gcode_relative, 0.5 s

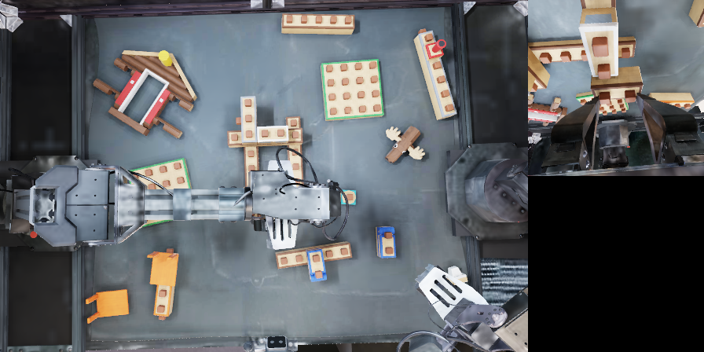R -178 -291 140, -1 -1 -100, -71 -70 1, 57. L -13 45 109, -1 43 -90, -100 -2 0, 45. Camera -8 15 856, 7 1 -100, -3 -100 -1

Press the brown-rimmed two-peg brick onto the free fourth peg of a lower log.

T1 G91 G1 X0.0 Y0.0 Z0.0 A0.0 B0.0 C0.0 S58.2
T2 G91 G1 X-0.7 Y0.0 Z-0.6 A0.0 B0.0 C0.0 S0.0
